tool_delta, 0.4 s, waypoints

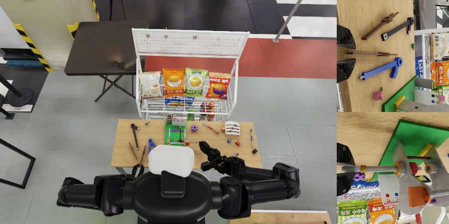R 226 1271 499, -47 43 77, 3 -87 49, 11. L -177 1335 364, 18 44 88, 98 -1 -20, 22. Camera 1347, 1 86 50, 100 -1 0

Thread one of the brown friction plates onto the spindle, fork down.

R500500500500500500489 L501499502500501500478
